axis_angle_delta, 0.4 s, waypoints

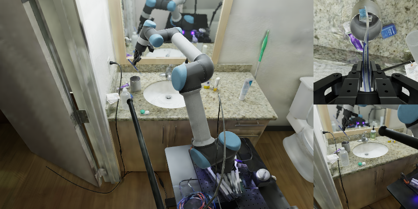R 681 445 252, -2 41 -91, -100 -6 -1, 10. Camera -574 487 1015, 72 -12 -69, -16 -99 1

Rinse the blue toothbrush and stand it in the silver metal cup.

position: -1.4 3.4 5.6; rotation: 0.53 0.56 -0.63 10.3; gripper: 0.0
